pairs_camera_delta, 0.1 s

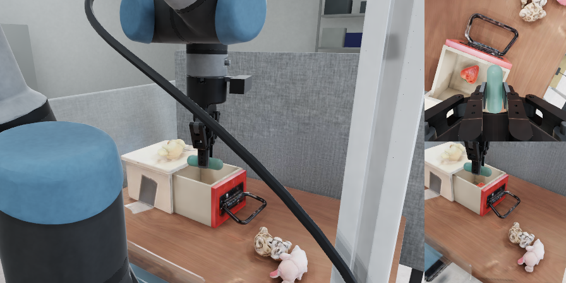R -13 28 636, -2 96 27, -25 26 -93, 21. Camera 354, 0 -96 -30

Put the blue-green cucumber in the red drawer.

position x=+2 y=-6 z=+23 rotation rx=-1.9 ry=+14.7 rz=+5.1 grip=-21
